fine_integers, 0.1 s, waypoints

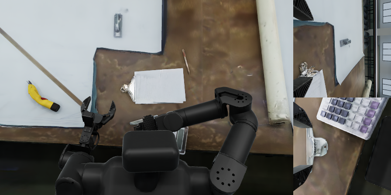R 251 20 59, 23 8 -97, -31 95 1, 78. L 367 229 139, 95 -14 -29, -15 -99 -1, 108. Camera 16 -5 1255, 30 2 -95, 5 -100 -1
25097,2043,5886,-4487,28638,686,7819,36712,22939,13857,24502,-1860,18243,10800

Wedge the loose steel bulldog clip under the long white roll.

25290,2054,5485,-4544,28595,677,7794,36712,22939,13857,24502,-1860,18243,10800
